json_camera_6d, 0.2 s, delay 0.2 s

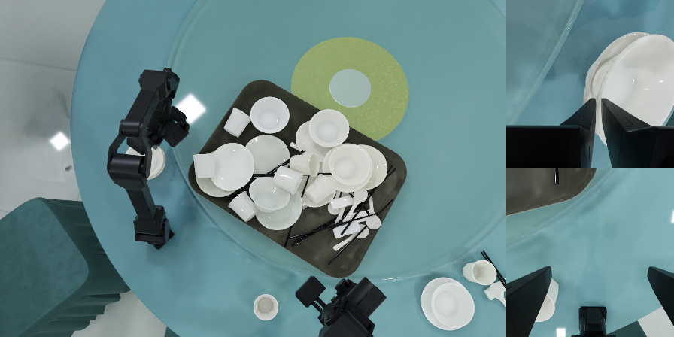R 184 342 953, 6 19 98, 70 69 -18, 82. L -285 -68 1163, -25 59 76, -53 57 -62, 4. Camera 1147, -1 -24 -97
{"right": {"position": [0.184, 0.342, 0.953], "rotation": [0.707, -0.701, 0.093, 0.705, 0.687, -0.176], "gripper": 0.082}, "left": {"position": [-0.285, -0.068, 1.163], "rotation": [0.809, 0.563, -0.169, -0.530, 0.575, -0.624], "gripper": 0.004}}

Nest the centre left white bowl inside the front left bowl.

{"right": {"position": [0.183, 0.342, 0.953], "rotation": [0.707, -0.701, 0.094, 0.705, 0.688, -0.174], "gripper": 0.082}, "left": {"position": [-0.283, -0.072, 1.158], "rotation": [0.809, 0.563, -0.168, -0.530, 0.575, -0.623], "gripper": 0.014}}
